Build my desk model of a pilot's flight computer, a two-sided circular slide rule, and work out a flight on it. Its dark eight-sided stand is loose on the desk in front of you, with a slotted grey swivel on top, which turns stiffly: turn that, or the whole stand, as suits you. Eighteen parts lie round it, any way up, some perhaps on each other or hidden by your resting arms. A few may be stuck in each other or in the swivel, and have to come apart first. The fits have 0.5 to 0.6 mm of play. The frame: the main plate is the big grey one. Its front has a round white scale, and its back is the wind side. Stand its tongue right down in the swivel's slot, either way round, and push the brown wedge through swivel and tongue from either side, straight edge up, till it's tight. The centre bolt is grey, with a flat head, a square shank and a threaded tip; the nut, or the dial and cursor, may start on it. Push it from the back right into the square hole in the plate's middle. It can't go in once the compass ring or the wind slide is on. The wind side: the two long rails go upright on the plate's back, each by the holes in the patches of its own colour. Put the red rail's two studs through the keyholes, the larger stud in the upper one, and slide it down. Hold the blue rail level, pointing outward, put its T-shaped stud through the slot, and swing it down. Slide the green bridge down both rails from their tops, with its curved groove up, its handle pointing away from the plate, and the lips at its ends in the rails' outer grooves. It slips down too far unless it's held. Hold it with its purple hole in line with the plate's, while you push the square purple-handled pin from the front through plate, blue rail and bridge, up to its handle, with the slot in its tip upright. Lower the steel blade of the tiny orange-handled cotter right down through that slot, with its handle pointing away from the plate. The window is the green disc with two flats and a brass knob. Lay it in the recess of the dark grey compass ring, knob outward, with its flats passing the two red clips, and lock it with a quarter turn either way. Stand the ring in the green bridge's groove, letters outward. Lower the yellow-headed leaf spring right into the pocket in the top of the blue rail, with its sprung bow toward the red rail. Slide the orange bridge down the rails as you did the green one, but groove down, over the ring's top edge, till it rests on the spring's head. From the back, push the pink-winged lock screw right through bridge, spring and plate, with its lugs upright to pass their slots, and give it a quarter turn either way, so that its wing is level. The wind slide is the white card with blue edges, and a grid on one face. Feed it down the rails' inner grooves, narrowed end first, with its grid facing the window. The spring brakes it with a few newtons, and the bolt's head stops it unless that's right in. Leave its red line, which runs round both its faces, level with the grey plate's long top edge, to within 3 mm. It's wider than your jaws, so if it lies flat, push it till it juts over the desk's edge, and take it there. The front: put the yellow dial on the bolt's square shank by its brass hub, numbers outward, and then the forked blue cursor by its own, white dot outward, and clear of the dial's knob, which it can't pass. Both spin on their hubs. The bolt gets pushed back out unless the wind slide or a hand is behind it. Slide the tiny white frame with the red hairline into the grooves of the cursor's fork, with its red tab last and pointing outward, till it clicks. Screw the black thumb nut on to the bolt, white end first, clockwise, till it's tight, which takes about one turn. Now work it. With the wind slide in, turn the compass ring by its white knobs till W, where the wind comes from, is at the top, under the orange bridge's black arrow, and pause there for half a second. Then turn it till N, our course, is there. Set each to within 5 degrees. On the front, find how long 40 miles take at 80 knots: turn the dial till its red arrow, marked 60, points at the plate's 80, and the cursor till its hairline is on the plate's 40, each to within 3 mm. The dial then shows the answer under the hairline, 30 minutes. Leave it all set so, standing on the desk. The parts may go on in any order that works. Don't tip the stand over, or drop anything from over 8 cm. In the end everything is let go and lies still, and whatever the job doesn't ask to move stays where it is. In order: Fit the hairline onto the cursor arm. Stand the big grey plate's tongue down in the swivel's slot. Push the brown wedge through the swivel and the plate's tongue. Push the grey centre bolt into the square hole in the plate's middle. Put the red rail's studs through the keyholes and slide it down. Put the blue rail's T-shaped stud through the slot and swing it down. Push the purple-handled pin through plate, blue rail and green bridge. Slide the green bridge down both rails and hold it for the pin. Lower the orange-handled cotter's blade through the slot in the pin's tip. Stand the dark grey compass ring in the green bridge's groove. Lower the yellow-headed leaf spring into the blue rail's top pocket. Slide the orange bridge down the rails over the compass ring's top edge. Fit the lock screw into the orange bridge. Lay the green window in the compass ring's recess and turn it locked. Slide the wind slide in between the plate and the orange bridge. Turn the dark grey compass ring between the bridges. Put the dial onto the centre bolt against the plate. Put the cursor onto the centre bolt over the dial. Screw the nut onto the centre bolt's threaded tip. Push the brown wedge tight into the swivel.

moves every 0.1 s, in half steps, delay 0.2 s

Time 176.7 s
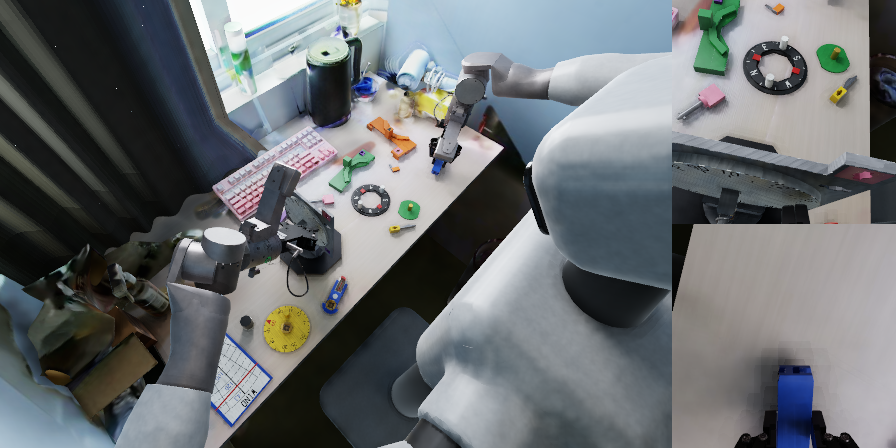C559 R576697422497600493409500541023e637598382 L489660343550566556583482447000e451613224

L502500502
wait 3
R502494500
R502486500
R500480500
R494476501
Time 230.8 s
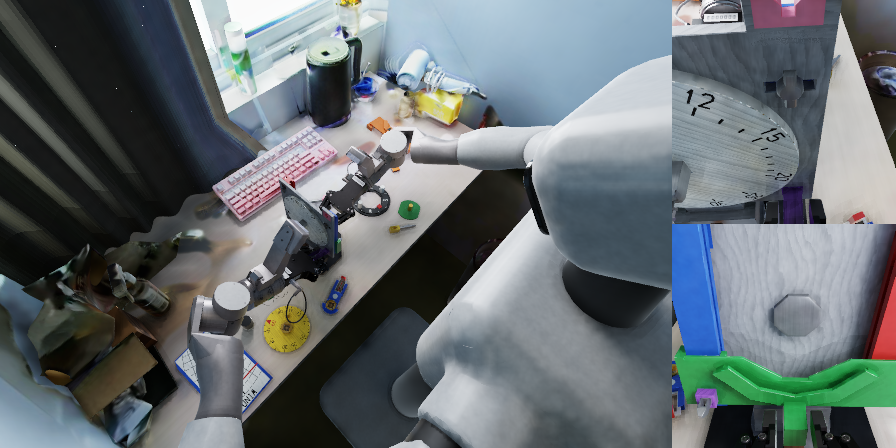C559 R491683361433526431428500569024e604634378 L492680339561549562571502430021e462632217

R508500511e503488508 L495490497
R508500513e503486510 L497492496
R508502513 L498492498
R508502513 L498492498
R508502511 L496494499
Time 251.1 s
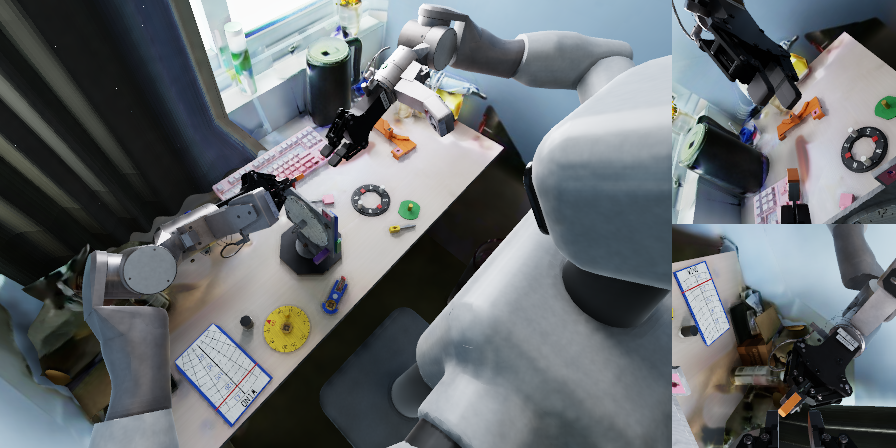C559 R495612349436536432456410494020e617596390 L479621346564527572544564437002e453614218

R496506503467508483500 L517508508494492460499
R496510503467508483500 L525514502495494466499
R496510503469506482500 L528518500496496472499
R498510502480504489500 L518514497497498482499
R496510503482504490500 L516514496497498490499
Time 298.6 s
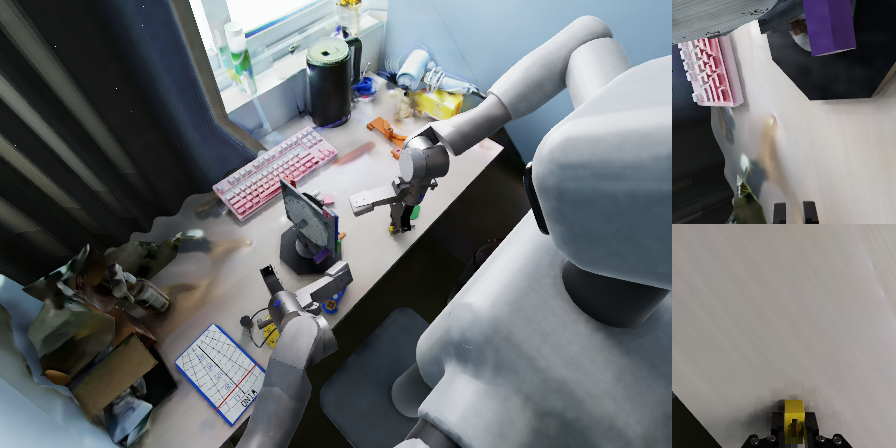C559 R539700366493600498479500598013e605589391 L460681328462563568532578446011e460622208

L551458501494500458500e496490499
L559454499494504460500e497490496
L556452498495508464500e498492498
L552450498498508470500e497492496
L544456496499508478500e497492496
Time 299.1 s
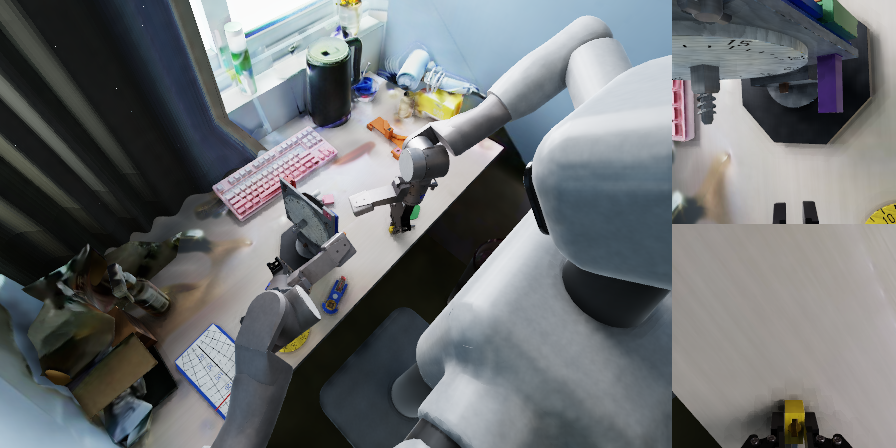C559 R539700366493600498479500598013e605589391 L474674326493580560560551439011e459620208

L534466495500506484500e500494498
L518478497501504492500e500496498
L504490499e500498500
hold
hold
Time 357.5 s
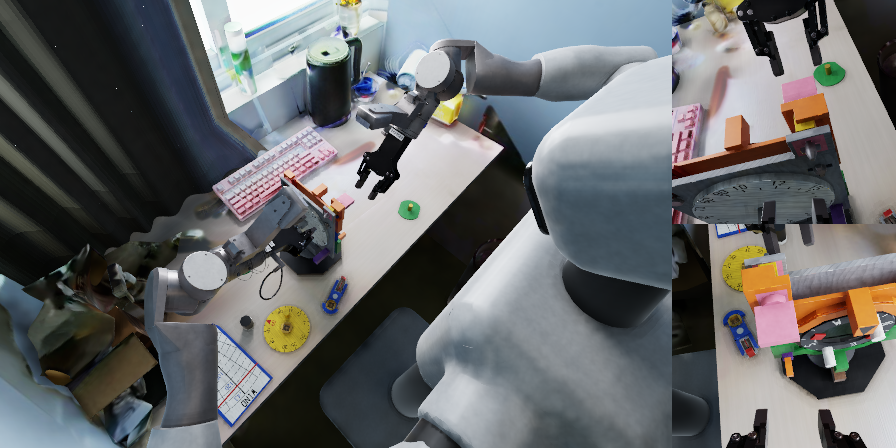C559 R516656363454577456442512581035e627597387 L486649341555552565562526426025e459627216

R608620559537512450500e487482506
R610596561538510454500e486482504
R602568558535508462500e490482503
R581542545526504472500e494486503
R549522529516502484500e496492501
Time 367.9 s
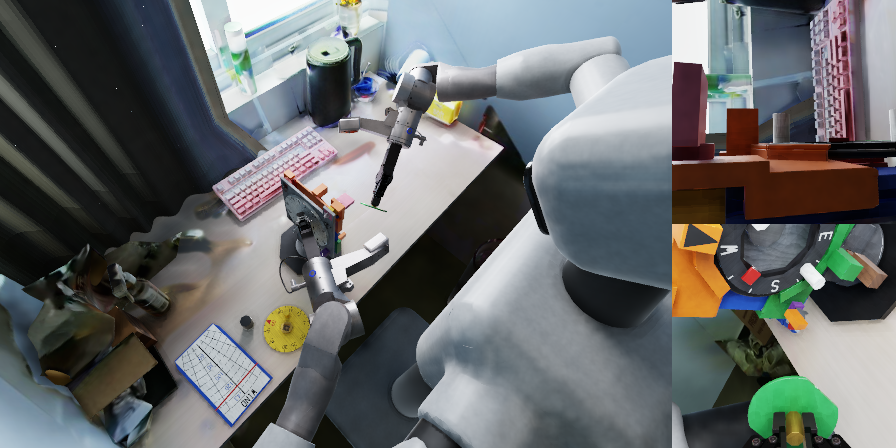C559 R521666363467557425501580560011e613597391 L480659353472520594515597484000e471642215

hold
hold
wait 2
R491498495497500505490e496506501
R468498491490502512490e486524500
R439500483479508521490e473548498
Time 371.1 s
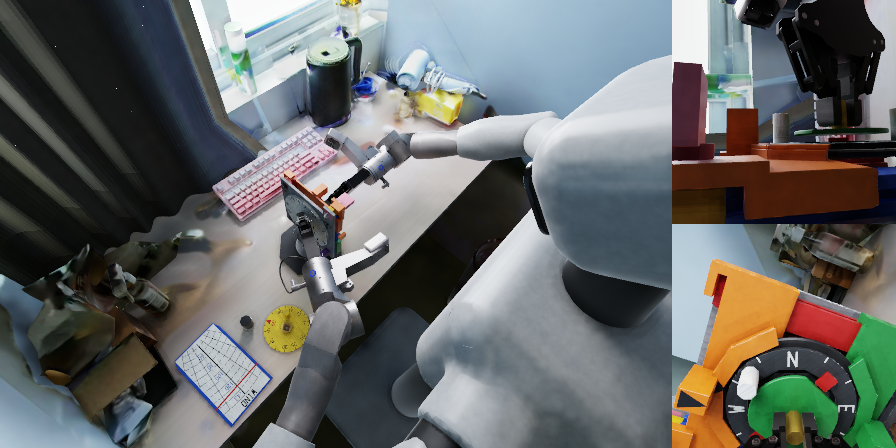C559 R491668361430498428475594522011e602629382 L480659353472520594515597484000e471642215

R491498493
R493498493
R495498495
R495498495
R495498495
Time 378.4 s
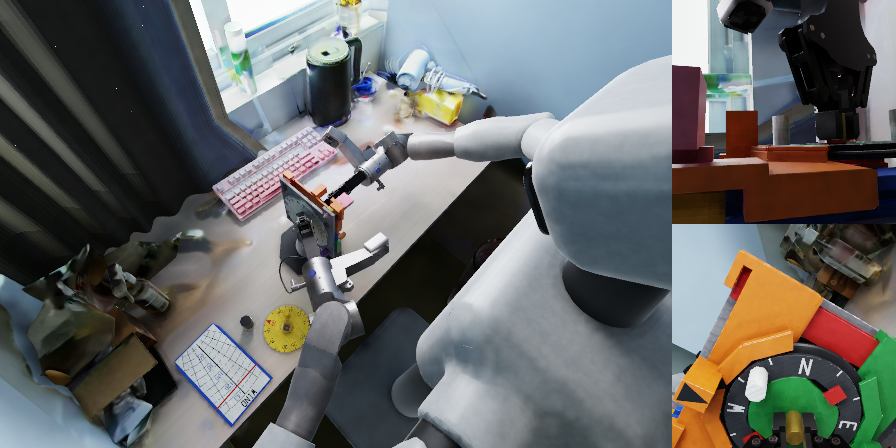C559 R489667360431498428462586534011e601629381 L480659353472520594515597484000e471642215

R500500498524500525490
R500500498524500525490
R500500498526502526490
R502500498526502526490
R502500498526500526490
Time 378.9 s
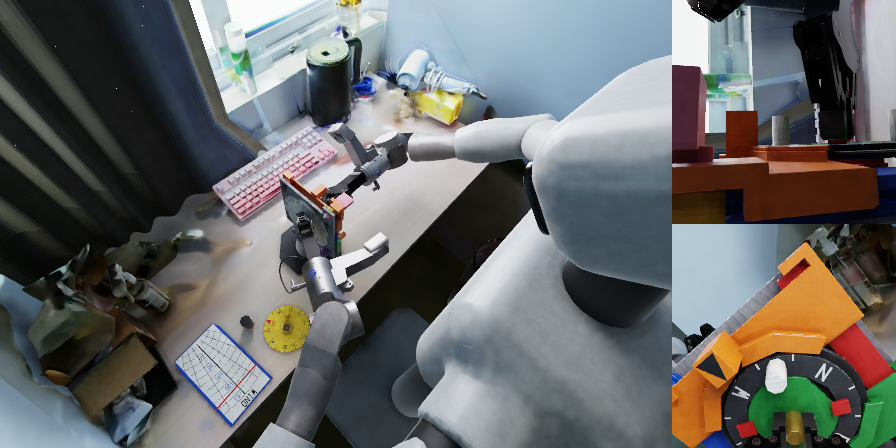C559 R489667360431499428444564553011e601630381 L480659353472520594515597484000e471642215

R502500500524500527490
R500500500524500525490
R500502500526500524490
R500500500526500526490
R500500498524502527490
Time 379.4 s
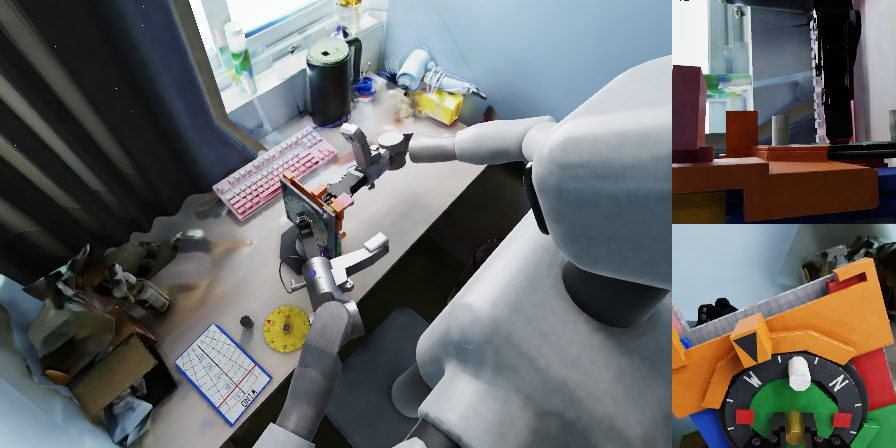C559 R489667360431499428432534565011e601631380 L480659353472520594515597484000e471642215

R500500500524502527490
R500500498524500525490
R500500500526500524490
R500500500526500526490
R500500500524500527490
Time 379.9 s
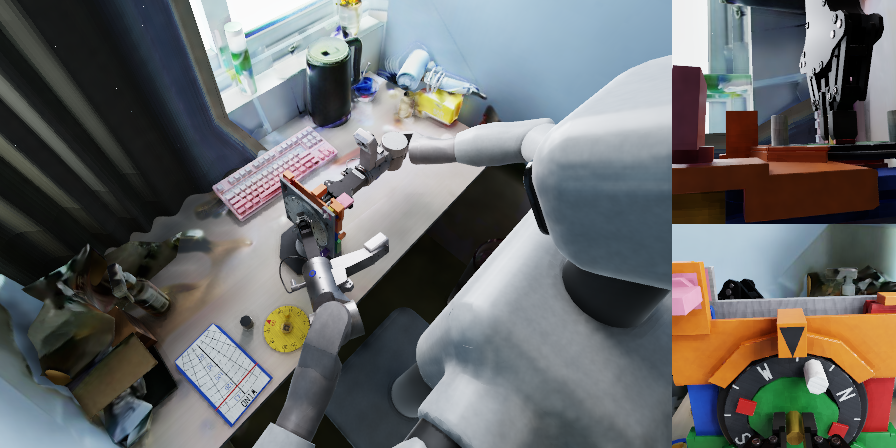C559 R489667360430500428428497570011e601632380 L480659353472520594515597484000e471642215

R498502500524502525490e495494505
R500502500524502523490e495492505
R500500500516500516490
R500500500510500511490
R500500500505500505490
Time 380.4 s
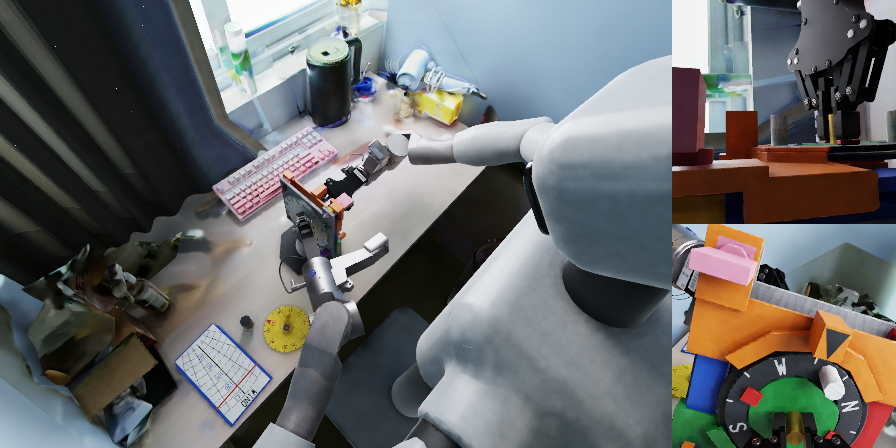C559 R489667360430499429432470567011e600631380 L480659353472520594515597484000e471642215

hold
hold
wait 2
R500500498498498502490
R500500498505498509490
R498500500512500514490
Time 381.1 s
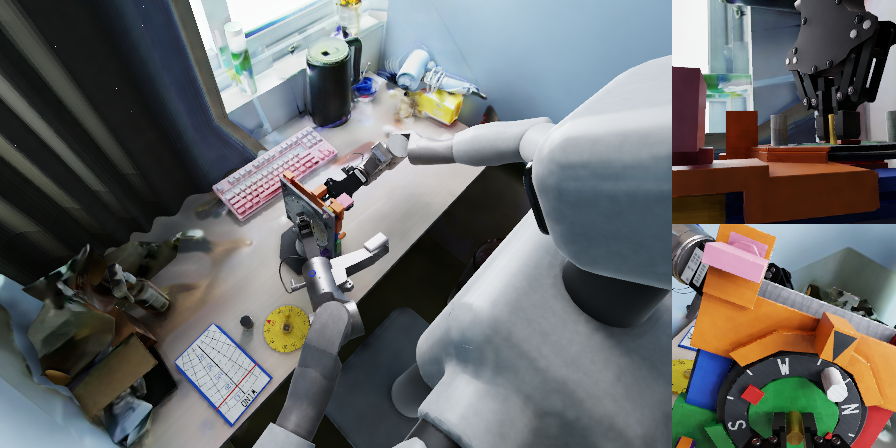C559 R489667360430499429433466566011e600632380 L480659353472520594515597484000e471642215

R498500500517500518490
R498500500517500520490
R498500500512502512490
R498500498507502507490e506518489
R500498498e504516489
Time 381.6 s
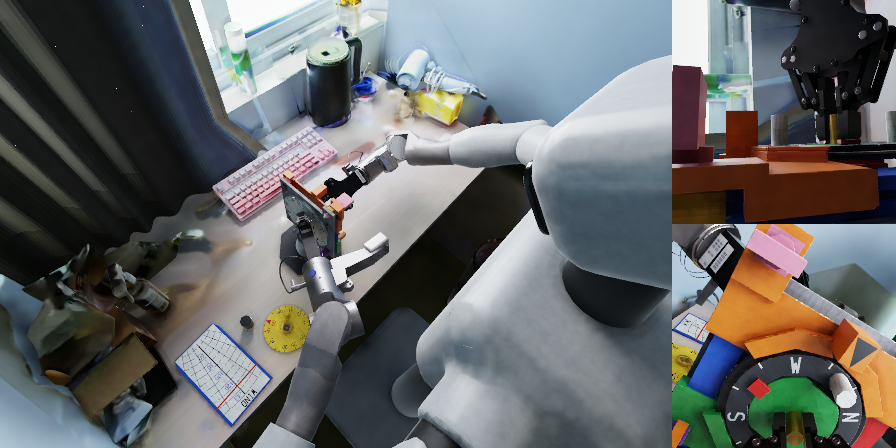C559 R489667360431498428439449560011e598633379 L480659353472520594515597484000e471642215

hold
hold
hold
R500500498500500500514
R500500498500500500508
R500500500500500500505
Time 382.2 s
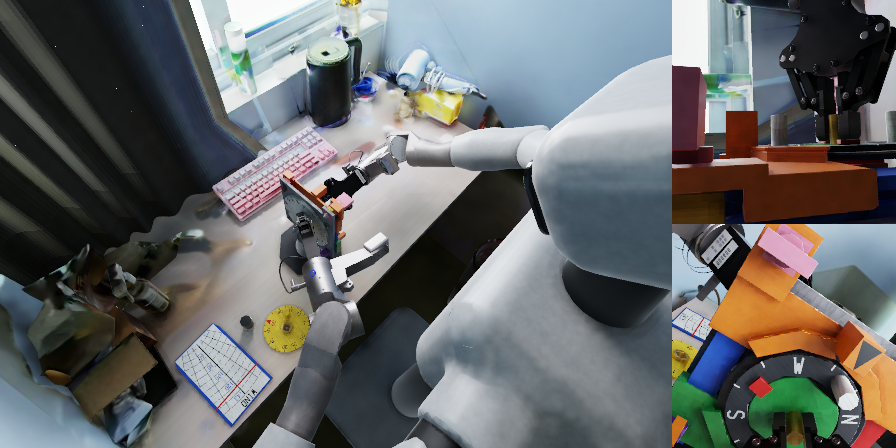C559 R489667360430498428441446560011e599634378 L480659353472520594515597484000e471642215

hold
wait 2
R505502505 L498500498
R507502509 L495500495
R512502514 L491498483500500502526
R515502518 L486496474500500502526
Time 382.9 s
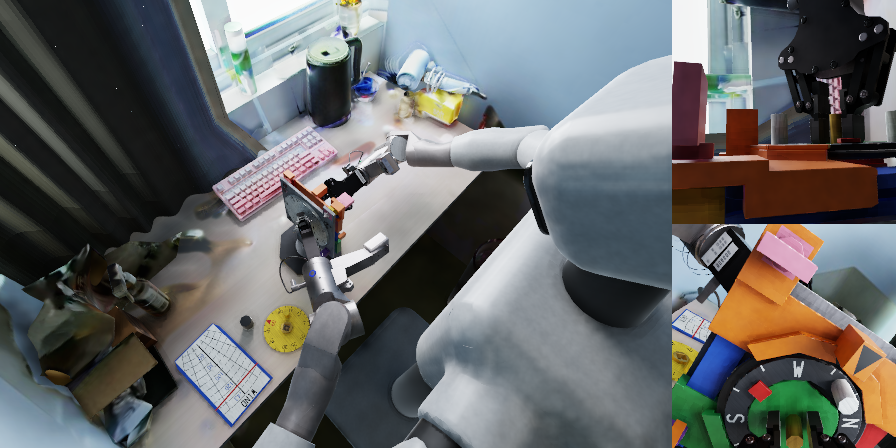C559 R489667360430498428441446560018e600635378 L480659353472520594515597484000e471642215

R515502520e507508495 L486496472500500500519
R513502516e505510493 L489496477
R515500518 L495500481500500500475
R519498519 L501502482500500500474
R522496525 L503502481500502498486
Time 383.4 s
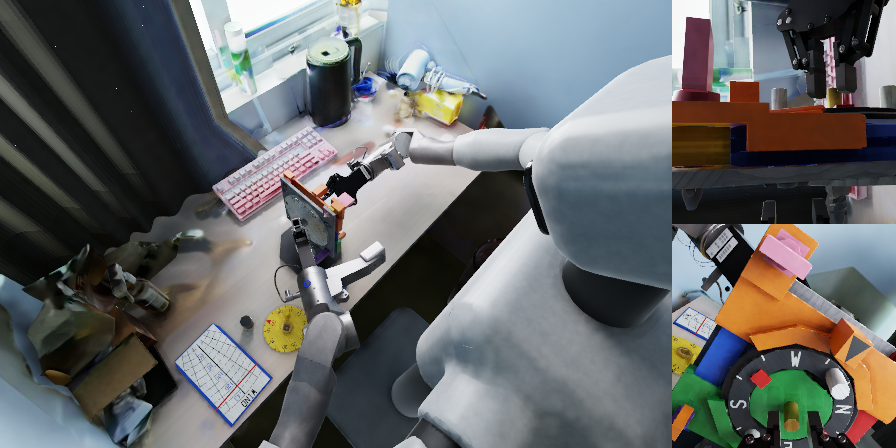C559 R492667363430498428441446559018e601635378 L478658348472520594515598484020e470638209

R518496524 L502500484
R518494524 L505502481497502496500
R518490524 L513506478497506492500
R511494517 L515504478496512486500
R503496508 L513504478493514483500
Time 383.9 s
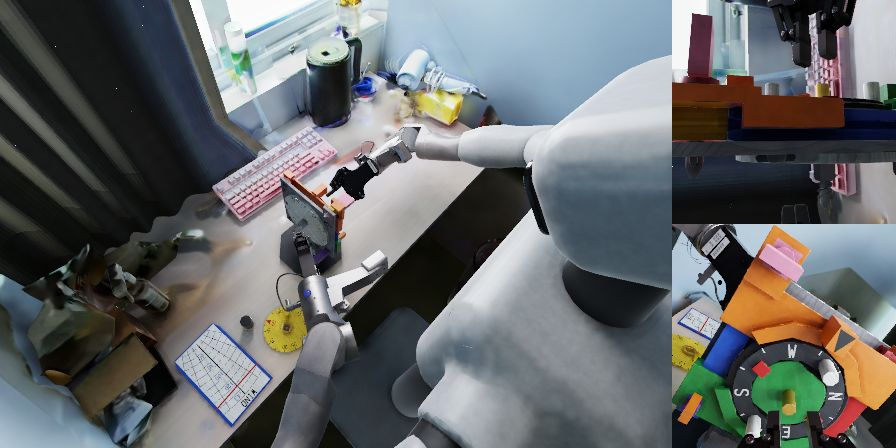C559 R497666367430497428440446560018e603634378 L480659343475522594518597482000e469634205

R501498504 L504496485493516479500
L497494494492520475500
L486490502493520477500
L481490507491520479500
L481490511493520477500
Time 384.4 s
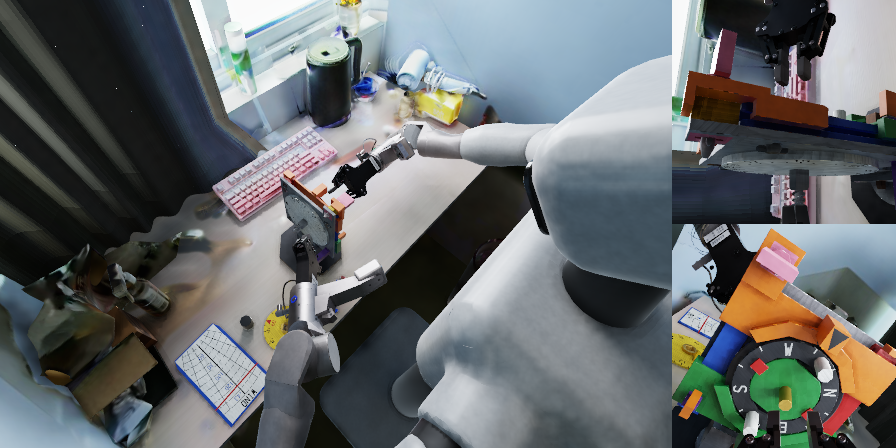C559 R498665368430498428441446560018e604633379 L484660340497531595535589472000e467626200

L482488513493520477500
L485494510491520477500
L492494511493518477500
L501502510495516479500
L511508504495514482500
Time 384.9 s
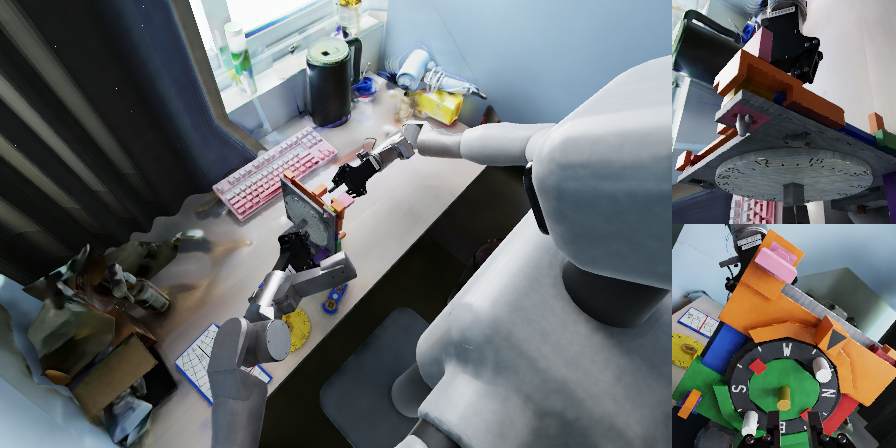C559 R498665369430498428441446560018e604633379 L484659342525537590548575455000e464622201

L507506503497506490500
L508506501497502496500
L514510498499504494500
L514510498499504494500
L512512498
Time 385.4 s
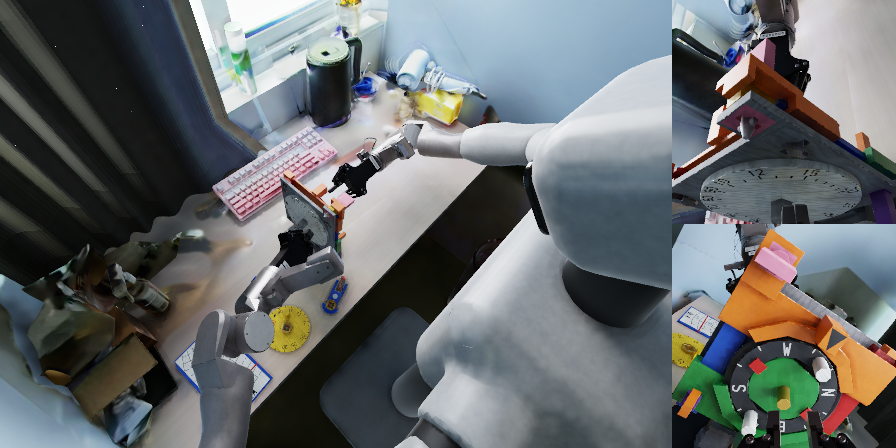C559 R498665369430498428441446560018e604633379 L486660343537536586552568449000e463625204

L514508500498502498500
L514508500497502496500
L511504504
L509502509
L507502509
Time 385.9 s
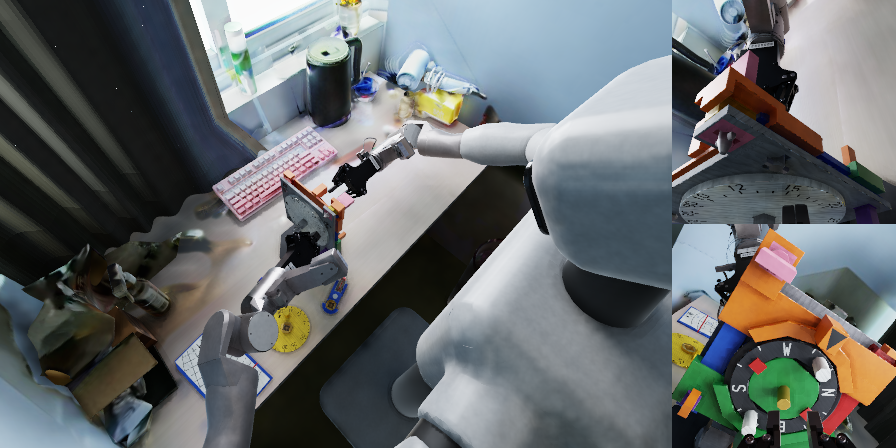C559 R498665369430498428441446560018e604633379 L490662343540536585553566447000e463626205

L505500505
L505500503
L507502503
L508502503
L508502503
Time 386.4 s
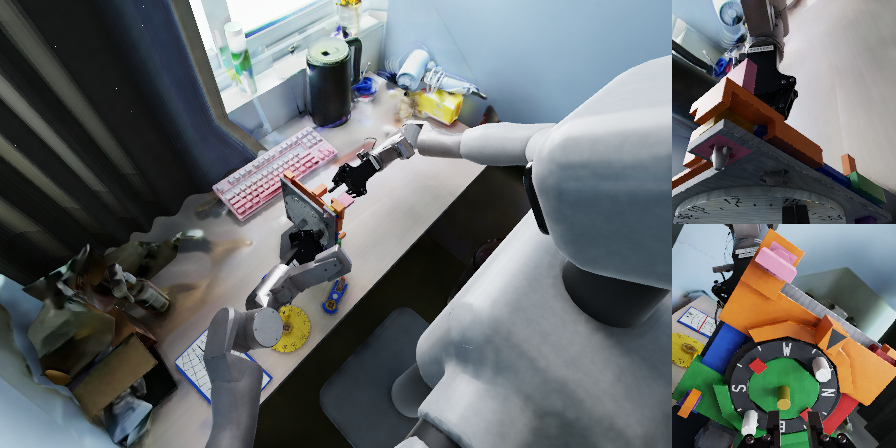C559 R498665369430498428441446560018e604633379 L491663344540536585554565447000e464628207

L510502502
L510502502
L510502502
L510502502
L512502502
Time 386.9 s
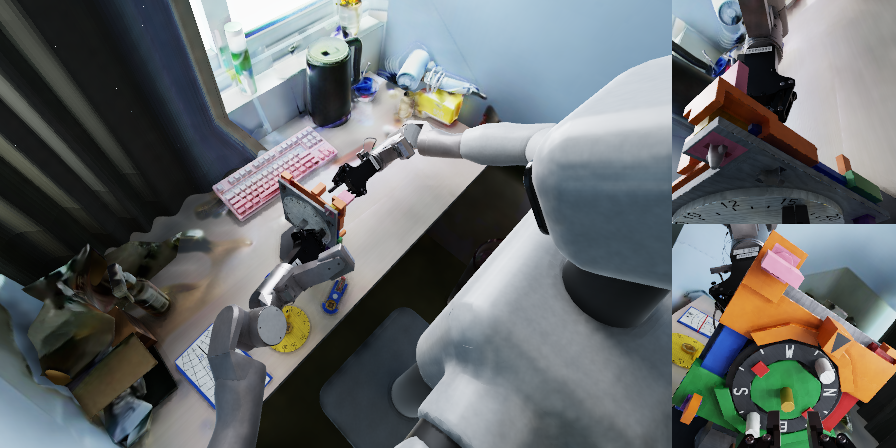C559 R498665369430498428441446560018e604633379 L493663345539536585554566447000e464628207

L512504502
L512504502
L511502504
L509500507
L507500503
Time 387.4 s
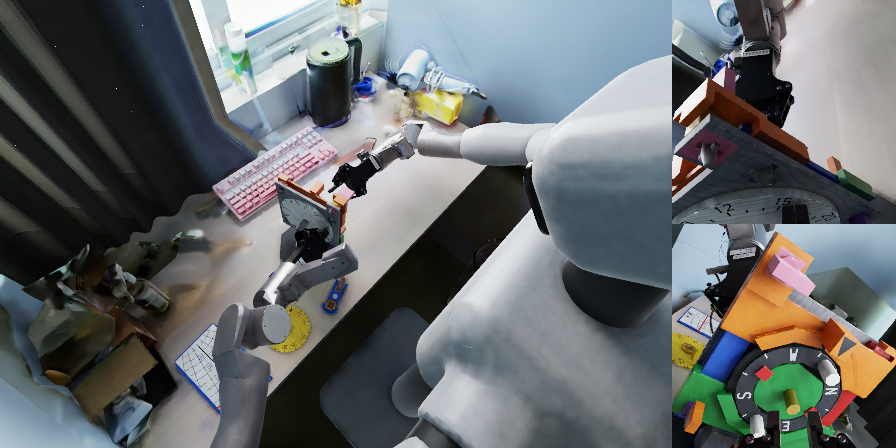C559 R498665369430498428441446560018e604633379 L494664346539536585554566447000e464629208

L504500501
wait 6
L499500496
L497500492
L493498483500500500526
L487498478500500500526
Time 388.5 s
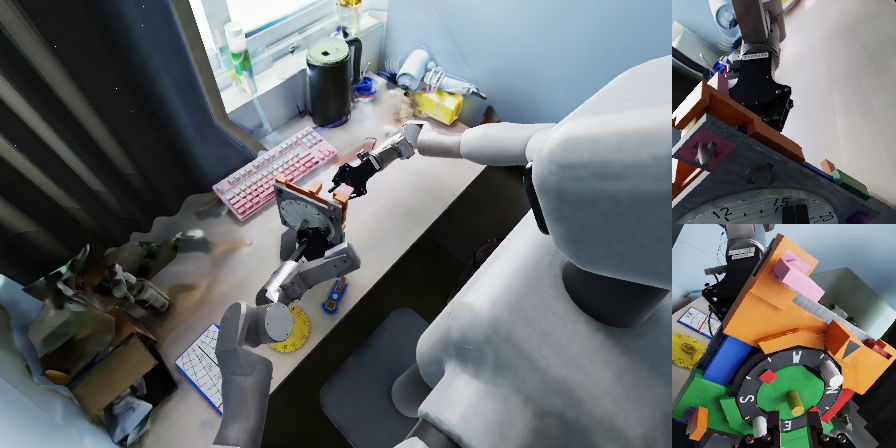C559 R498665369430498428441446560018e604633379 L495664346540536584553566447000e464630208

L483496478500500502519
L484498484
L488498488
L490498487
L488496488
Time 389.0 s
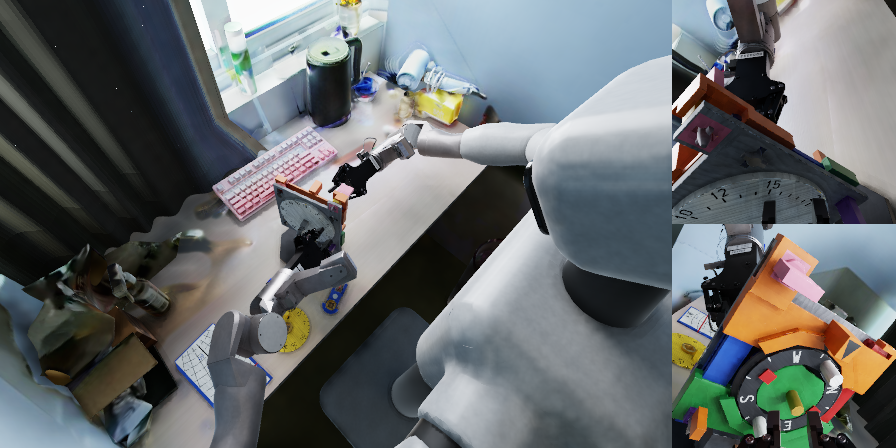C559 R498665369430498428441446560018e604633379 L494663342541536584553566446025e464626205

L488496488
L488496490
L491498495
L494500499
L494500499
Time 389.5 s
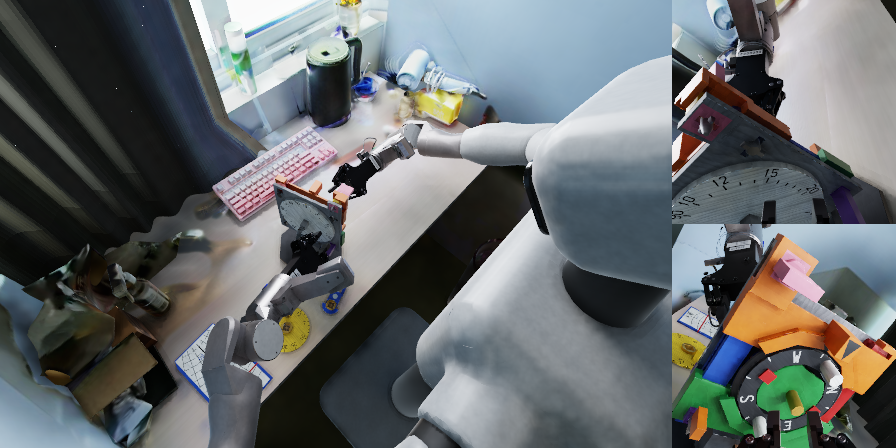C559 R498665369430498428441446560018e604633379 L493662339541536584553566446025e464624203

L494500499
L494500499
L494500499
L494500499
L496498501
hold
L500498500500502502500e496498503
L500494498498512510500e489490510
L499490494495524521500e479480519
L489484492496532529500e471472524
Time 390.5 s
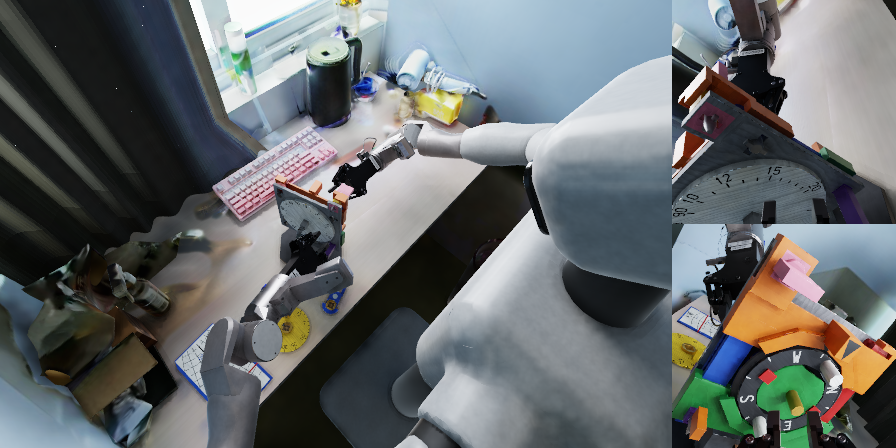C559 R498665369430498428441446560018e604633379 L493662339542537583551567445025e463623203

L478484487493534535500e470464527
L461486484492532540500e472460526
L455486480492528540500e475460522
L453488483491520534500e482466515
L466490489495512521500e489478510
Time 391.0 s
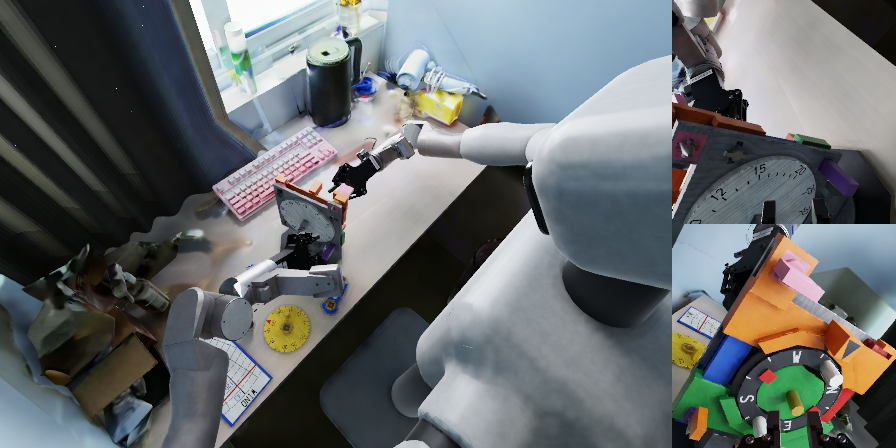C559 R498665369430498428441446560018e604633379 L489660334551555566513571431025e457616208

L484494498499504508500e496490503
L494500499
hold
hold
hold
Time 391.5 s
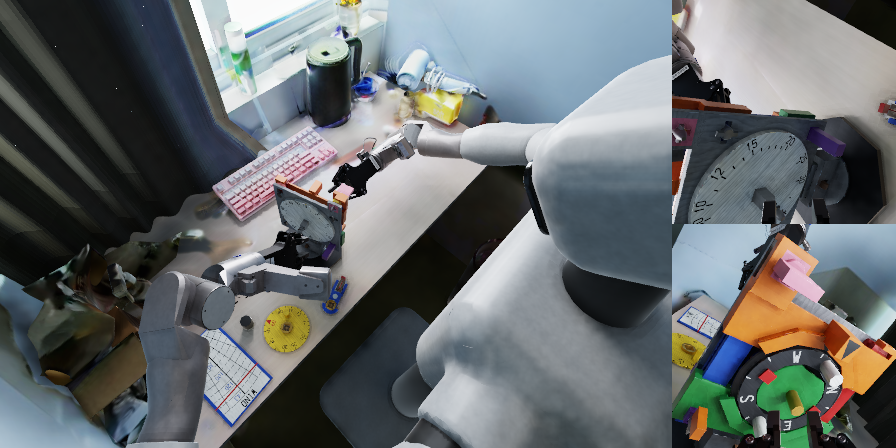C559 R498665369430498428441446560018e604633379 L484658332549563560499570428025e455612211

hold
L488512498499502506500e498498502
L456542492494508517500e494496513
L416580482487516532500e488494528
L377608464478524546500e482488539
L343618436470530555500e480482545
L313612408458532559500e481474549
L304586390452528556500e481470549
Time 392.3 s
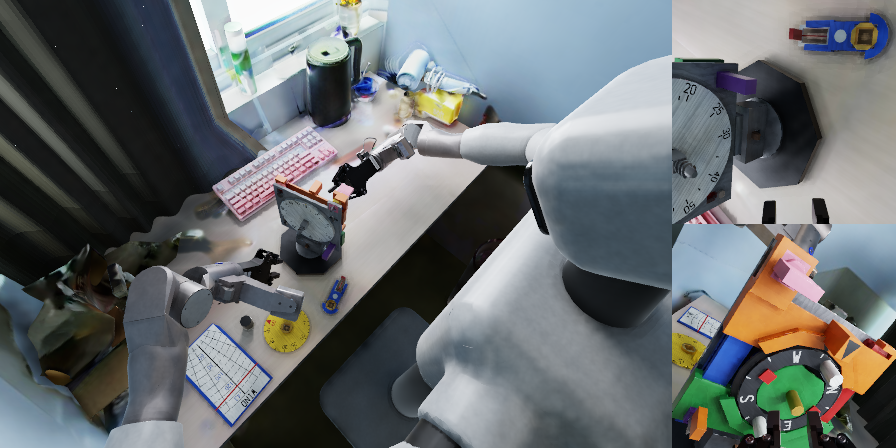C559 R498665369430498428441446560018e604633379 L464677325536582545469556423025e452610216

L311552382451524550500e484470545
L343522396457518537500e489474536
L402502436473510522500e493482523
L460496478489504510500e498492510
L493498497
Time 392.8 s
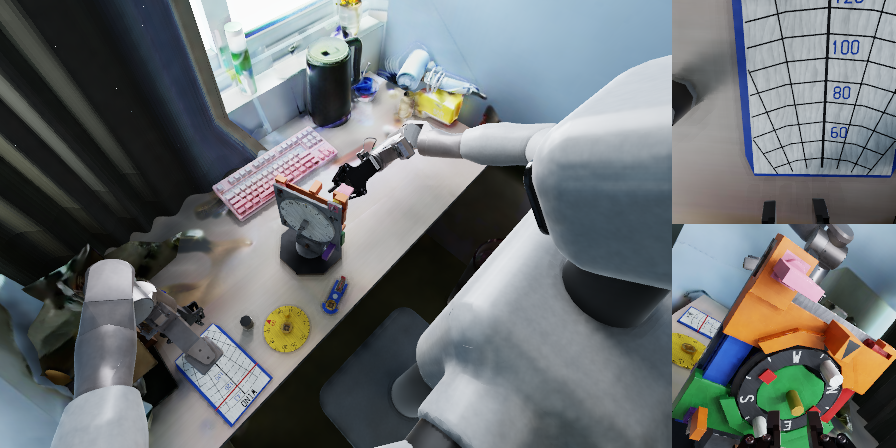C559 R498665369430498428441446560018e604633379 L420693298502600503438504422025e448604226

hold
hold
hold
L502508502500500500535
L502514502500500500535
L502530502500500498522
